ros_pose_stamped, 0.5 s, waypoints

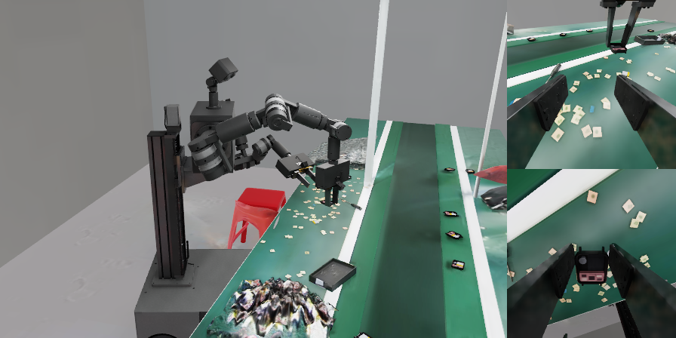R 547 -287 91, 1 -3 -100, -74 -67 1, 37. L 493 -108 100, 56 -72 -41, -79 -62 0, 52. Base. Head -21 47. Camera 228 -1918 824, 1 94 -34, 100 -1 0
right_pose: {position: {x: 0.5473, y: -0.2875, z: 0.0911}, orientation: {x: 0.914, y: -0.406, z: 0.011, w: 0.010}}
right_gripper: {position: 0.0369}
left_pose: {position: {x: 0.4929, y: -0.1075, z: 0.1003}, orientation: {x: 0.757, y: -0.366, z: 0.486, w: 0.238}}
left_gripper: {position: 0.0519}
base: {forward: 0.0000, left: 0.0000, turn_left: 0.000}
head: {pan: -0.360, tilt: 0.818}

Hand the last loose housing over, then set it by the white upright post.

right_pose: {position: {x: 0.5247, y: -0.1478, z: 0.0866}, orientation: {x: 0.900, y: -0.436, z: -0.002, w: -0.003}}
right_gripper: {position: 0.0261}
left_pose: {position: {x: 0.4931, y: -0.1074, z: 0.1003}, orientation: {x: 0.757, y: -0.366, z: 0.486, w: 0.238}}
left_gripper: {position: 0.0524}
base: {forward: 0.0000, left: 0.0000, turn_left: 0.002}
head: {pan: -0.358, tilt: 0.817}
